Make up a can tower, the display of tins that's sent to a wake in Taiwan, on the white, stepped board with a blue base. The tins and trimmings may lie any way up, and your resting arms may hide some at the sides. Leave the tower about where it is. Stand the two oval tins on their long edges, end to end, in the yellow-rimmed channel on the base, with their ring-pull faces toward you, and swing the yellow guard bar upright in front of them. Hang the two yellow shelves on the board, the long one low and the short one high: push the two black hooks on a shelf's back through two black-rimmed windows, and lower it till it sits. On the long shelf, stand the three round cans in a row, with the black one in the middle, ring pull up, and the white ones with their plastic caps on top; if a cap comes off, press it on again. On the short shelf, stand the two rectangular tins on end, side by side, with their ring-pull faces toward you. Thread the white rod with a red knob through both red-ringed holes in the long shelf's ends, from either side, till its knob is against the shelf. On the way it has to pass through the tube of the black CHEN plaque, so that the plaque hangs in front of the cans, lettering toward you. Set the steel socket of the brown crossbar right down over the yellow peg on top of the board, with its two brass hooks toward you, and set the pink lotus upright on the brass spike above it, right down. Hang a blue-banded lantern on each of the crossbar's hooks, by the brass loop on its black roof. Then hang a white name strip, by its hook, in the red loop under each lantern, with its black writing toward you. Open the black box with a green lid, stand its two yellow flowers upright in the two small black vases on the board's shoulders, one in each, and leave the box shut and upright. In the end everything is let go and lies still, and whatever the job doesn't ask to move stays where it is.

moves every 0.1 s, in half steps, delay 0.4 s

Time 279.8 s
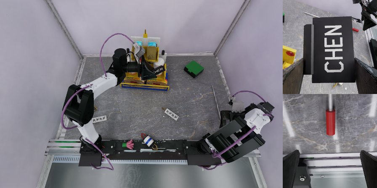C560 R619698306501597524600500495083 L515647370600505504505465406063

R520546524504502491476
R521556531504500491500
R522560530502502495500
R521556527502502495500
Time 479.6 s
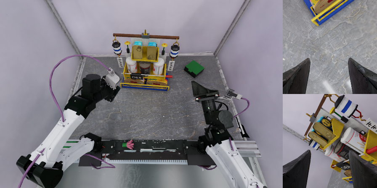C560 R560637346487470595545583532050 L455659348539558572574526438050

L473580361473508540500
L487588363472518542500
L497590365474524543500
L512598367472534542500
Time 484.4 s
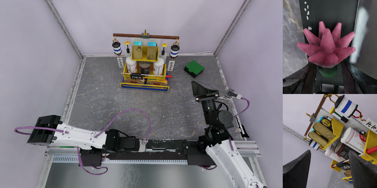C560 R560637346487470595545583532050 L469711284524596512501512401032

L500500500500500500476
L500500500500500500476
hold
hold
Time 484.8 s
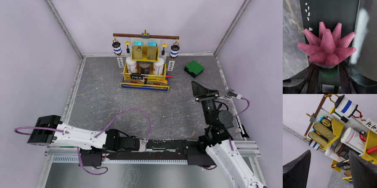C560 R560637346487470595545583532050 L469711284525596512502512401025

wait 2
L490478502501500503490
L480454504503498508490
L488426523510490498490
L502400538516480483490
L525382575520478465490
L533372602523478460490
L552368624520478456490
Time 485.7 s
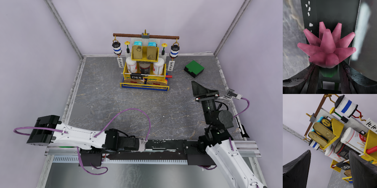C560 R560637346487470595545583532050 L468709284523597513502513401025

L569366625517482453490
L572368627516484455490
L574364628517484453490
L575360630519482454490
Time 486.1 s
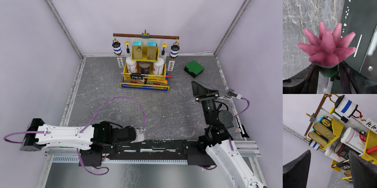C560 R560637346487470595545583532050 L472693296537590524518519403025

L574354632521480453490
L574350634521478453490
L569346634521476453490
L566342635522474451490
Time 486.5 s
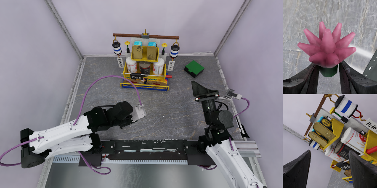C560 R560637346487470595545583532050 L478677317546580539538522410025

L564340636523474449490
L557338637527470449490
L548334642529466450490
L543330642532466449490
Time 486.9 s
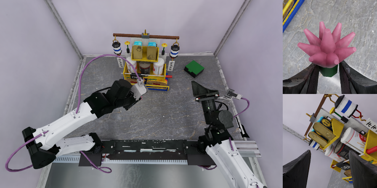C560 R560637346487470595545583532050 L485659338551568553555522419025

L541326643535466448490
L536326644538466445490
L533324642539466443490
L526324643542464440490
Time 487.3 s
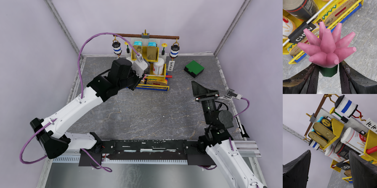C560 R560637346487470595545583532050 L491642359551553567570519431025

L522322641545464439490
L516336635544466441490
L514352625541470444490
L515390599528486462490
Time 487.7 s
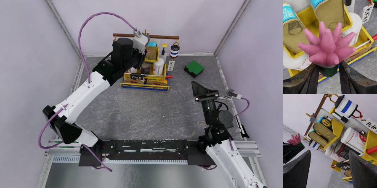C560 R560637346487470595545583532050 L496624381547534581583514446025

L517420575517500481490
L509424552517506486490
L506424540522508486490
L503464517515506491490
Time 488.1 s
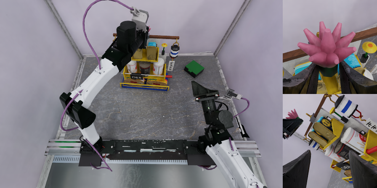C560 R560637346487470595545583532050 L500610403537512592592504462025

L505498504509506495490
L509498495507506494490
L507484490509506495490
L503470484506506496490
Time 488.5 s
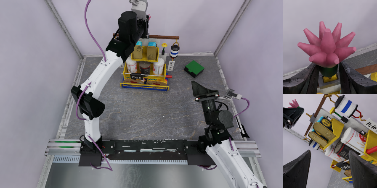C560 R560637346487470595545583532050 L500605414535505593594501465025

L501470483506506496490
L502470481503506497490
L502470481503506497490
L501472483503506497490
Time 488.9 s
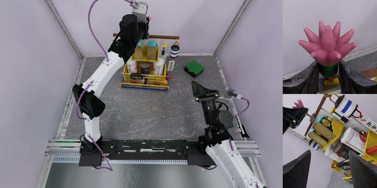C560 R560637346487470595545583532050 L501608417535504594594501465024

L499472482503504497490
L498472486504502495490
L498474490506500496490
L498480495504500495490
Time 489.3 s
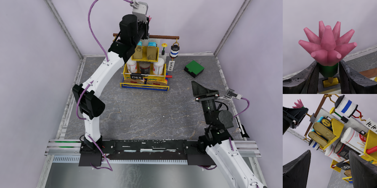C560 R560637346487470595545583532050 L501608417536504593593501464024

L502492501
L503500503
L505502504
L505502504
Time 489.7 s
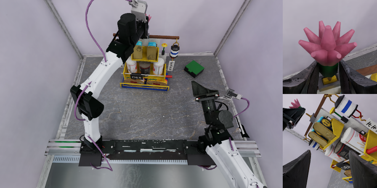C560 R560637346487470595545583532050 L501605414537503593593501463024

L505500504
L503500503
L503502503
L503504503
L503506503
L500506504
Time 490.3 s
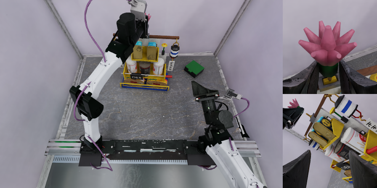C560 R560637346487470595545583532050 L501604414537502593593501463024

L500508504
L500508504
L505502502505504498490
L507496503511506494490
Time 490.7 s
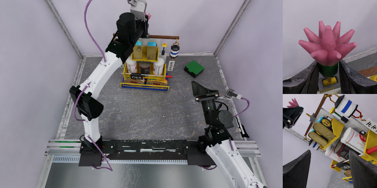C560 R560637346487470595545583532050 L501603414537501593593501463024

L508502501514510493490
L504496495515510491490
L495490491514508493490
L489502491506506496490
L489502491
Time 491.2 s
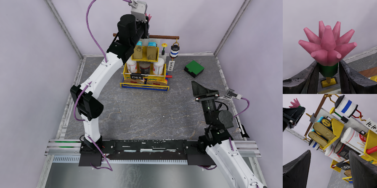C560 R560637346487470595545583532050 L502606415538500592592500462024

L490502493
L490504493
L489504495
L489504495
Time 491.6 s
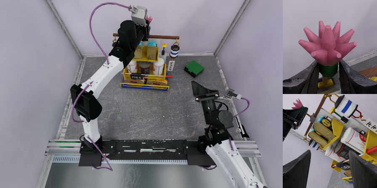C560 R560637346487470595545583532050 L503608415541493591591499459024

L490504493
L490504493
L491504496
L493504497
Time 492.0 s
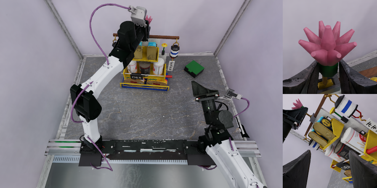C560 R560637346487470595545583532050 L503608415541492591591499459024

L496502500
hold
L501494498
L501492498
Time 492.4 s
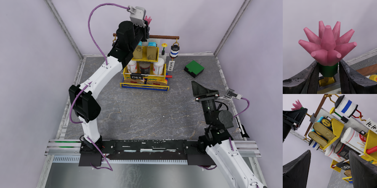C560 R560637346487470595545583532050 L502608415542493590591499458024

L501492498
L501492498
L501492498
L501492498
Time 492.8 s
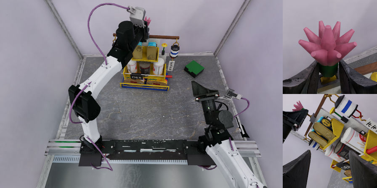C560 R560637346487470595545583532050 L501609415542495591591499458024

L501492498
L501496498504500500490
L499498497505500498490
L499506497505500498490
L498508499506500496490
L500508500508500497490
L500508500508500497490
L500508500505500498490
L500508500
L500504500
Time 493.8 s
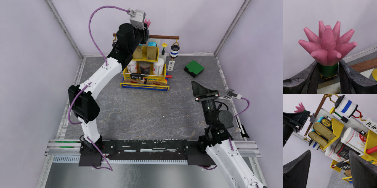C560 R560637346487470595545583532050 L501612414542496591591500458024

L502500501
hold
hold
hold
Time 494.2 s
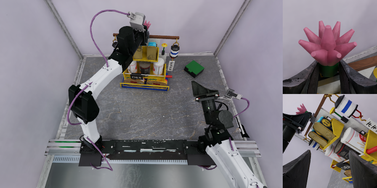C560 R560637346487470595545583532050 L501614414542494591591499458024

hold
L502498501499500502540
L502498501499500502540
L497498483497500501540
L492498468496500500524
L481478450499498487520
L467462437502494472513
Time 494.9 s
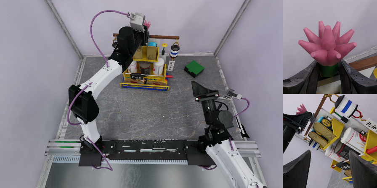C560 R560637346487470595545583532050 L501614414542493591591499458043

L457462424501492459500
L455462419501492450500
L444482415500494445500
L435494416499492443500
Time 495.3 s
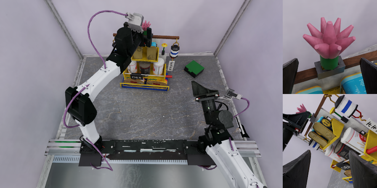C560 R560637346487470595545583532050 L499613410541494591591498458083

L426516416499494443500
L421526416498494440500
L415542416497494437500
L407552414497492437500
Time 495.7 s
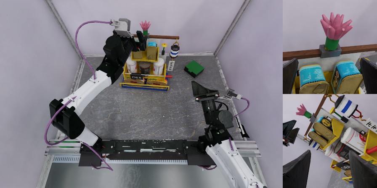C560 R560637346487470595545583532050 L490608397537487592590480461083

L401566412496492437500
L400578411493494438500
L401588412490496439500
L407594414489498442500
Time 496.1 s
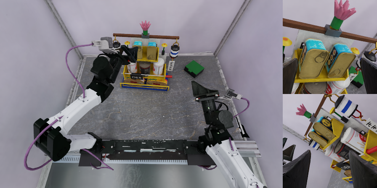C560 R560637346487470595545583532050 L478614381531480593583457463083

L424602424483500451500
L440608434479504460500
L455596449479504469500
L463594461477504474500
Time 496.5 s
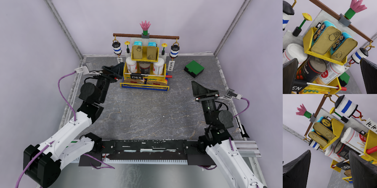C560 R560637346487470595545583532050 L462626364521476595569435468083

L471562472483502484500
L476540480490498489500
L487534494489500495500
L498540505487500499500
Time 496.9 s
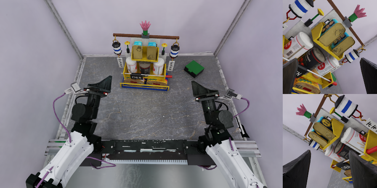C560 R560637346487470595545583532050 L450634351514471595553421469083

L502550516481500503500
L506550516483502503500
L506546516483502503500
L505542513486502502500
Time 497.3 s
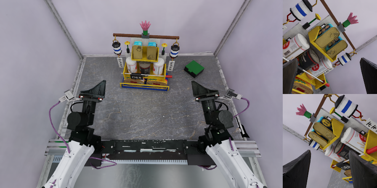C560 R560637346487470595545583532050 L445633345510467594547419466083

L504538515488500503500
L503530512490500502500
L501516507
hold
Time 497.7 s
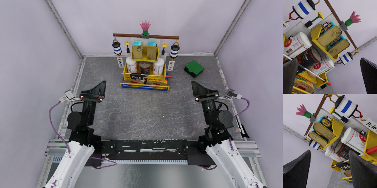C560 R560637346487470595545583532050 L445635346511470595547418468083

L499494497
L499492497
L499492497
L499494497
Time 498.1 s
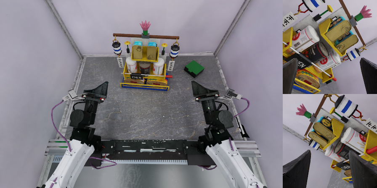C560 R560637346487470595545583532050 L446640348512476596548417473083

L499494497
L499494497
L498494499
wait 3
R487506501501488498460
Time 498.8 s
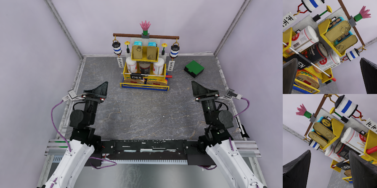C560 R560637346487470595545583532050 L446640347511475596548417473083

R475512502501476498460
R471522507501470494460
R468532512500464491487
R471546516498462486495
R475548517499460482500
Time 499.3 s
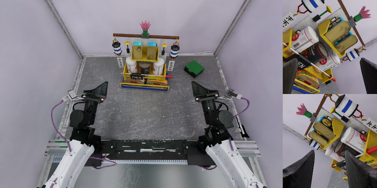C560 R559637346486470594545583533026 L446640347511475596548417473083

R482554520499460482500
R484556521499460482500
R490550526503464479500
R492540527507466475500
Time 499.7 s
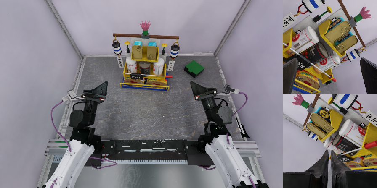C560 R559642350475474593544582535000 L445640347511475596548417473083

R497538527509466475500
R500532529511466474500
R503540537509464475500
R504558539503462475500
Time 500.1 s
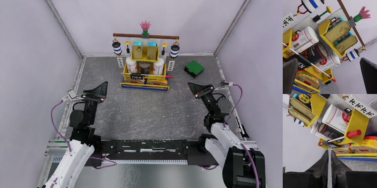C560 R560656358461487591545584531000 L445640347511475596548417473083

R505582542493458477500
R506602544483456479500
R504606546480454480500
R500608544475454482500
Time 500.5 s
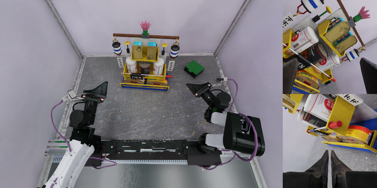C560 R562668364448496585545583532000 L445640347511475596548417473083

R492592533479458484500
R482580525480460487500
R475568513479464488500
R471560507480466491500
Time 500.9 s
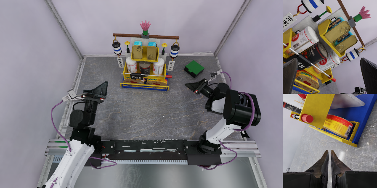C560 R564682373433508574546583533000 L446640348511475596548417473083

R462554501480466491500
R460550497479466493500
R454544495479468493500
R450538493479468493500
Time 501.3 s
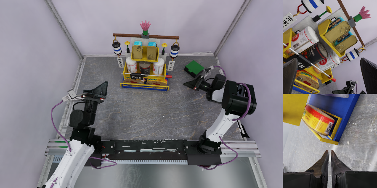C560 R564692381424518562547582534000 L446640347511475596548417473083

R446534493478470490500
R446530498479474488500
R445522501483478488500
R444516503487484490500
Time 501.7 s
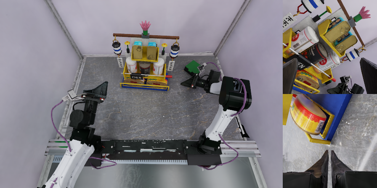C560 R561698385418527550547581534000 L446640347511475596548417473083

R447508496491488496500
R450502493493492501500
R467502492494494504500
R479502493497498503500
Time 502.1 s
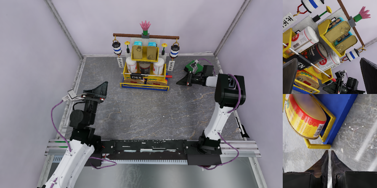C560 R553700387414534539548580536000 L446640347511475596548417473083

R487504494
R491506491
R490508489495498502500
R491510487493498501500
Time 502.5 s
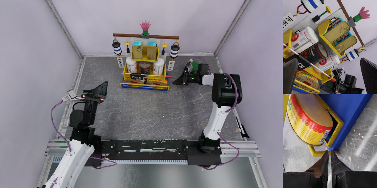C560 R548700387413535535547581536000 L446639347511475596548417473083

R491510487493498501500
R492508490
R495508491
R498506495
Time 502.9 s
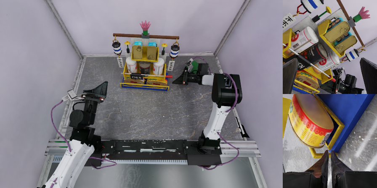C560 R547699388413534536547580537000 L445639347511475596548417473083

R500506496
R500504496
R500504496
hold
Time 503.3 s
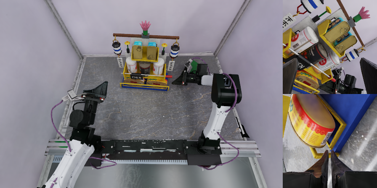C560 R546700387413534534546581536000 L445639347511475596548417473083

hold
hold
hold
hold
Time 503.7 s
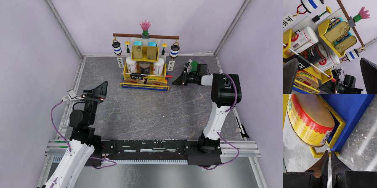C560 R546700387413535534546582535000 L445639347511475596548417473083

R485496509503502499500
R469496515
R459498514
R455498513
R466500511504502500500
R476502514
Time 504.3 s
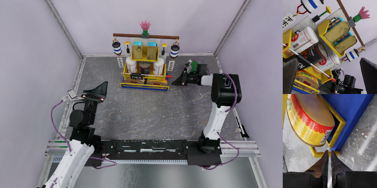C560 R546700386413535534546582534000 L445639347511475596548417473083

R482500516504504500500
R485498515507504499500
R481492513507502499500
R478488510509500500500
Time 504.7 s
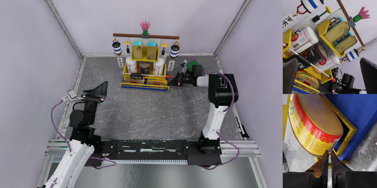C560 R539701386412535532545583533000 L445639347511475596548417473083

R484486510509498500500
R491488511509500500500
R495488511509500500500
R497488512509500500500
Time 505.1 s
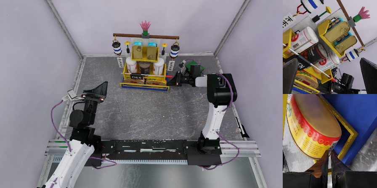C560 R536702386413536533546583531000 L445639347511475596548417473083

R497488512512500499500
R497488512512500499500
R497488512509500500500
R498490510507500499500
R498490505
R499492506
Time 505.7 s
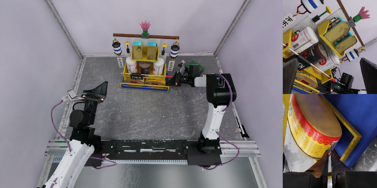C560 R535702386412536532546583532000 L445639347511475596548417473083

R500492504
R500492504
R500492504
R500492504
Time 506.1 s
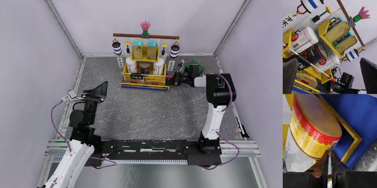C560 R535701387413535533546582534000 L445639347511475596548417472083

R500492504
R500492504
R500492504
R500492504
R500492504
R499494502
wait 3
R526490490504494502500
